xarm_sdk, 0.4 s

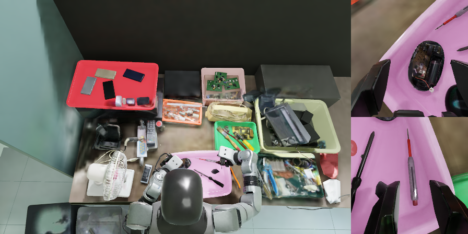R 276 -178 68, 13 62 -77, 97 -23 -1, 30. L 245 16 74, 60 -50 -63, -68 -73 -7, 68. Camera -29 35 1148, 43 0 -90, 5 -100 2
right.set_servo_cartesian([276.2, -178.1, 68.4, -179.0, -39.3, 76.2])
right.set_gripper_position(313)
left.set_servo_cartesian([244.5, 16.3, 73.6, -174.1, -50.8, -47.7])
left.set_gripper_position(707)

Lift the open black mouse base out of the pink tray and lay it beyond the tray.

right.set_servo_cartesian([279.1, -170.1, 55.8, -179.0, -37.1, 82.3])
right.set_gripper_position(302)
left.set_servo_cartesian([249.1, -0.2, 56.6, -179.7, -45.7, -47.8])
left.set_gripper_position(701)
